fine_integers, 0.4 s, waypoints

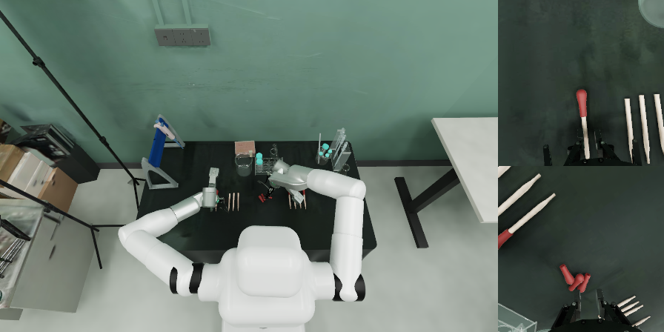R 454 -26 73, -4 21 -98, -86 50 14, 22. L 442 237 27, 37 1 -93, 4 -100 0, 15. Camera -120 35 1283, 53 3 -85, 4 -100 -1
45391,-2552,7330,-15083,26577,3119,2209,44247,23662,2676,-30808,-652,-5930,1529

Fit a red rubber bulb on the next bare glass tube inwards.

47126,-3336,6614,-18508,24660,1369,2160,43256,20633,5930,-30839,-630,-5811,1575
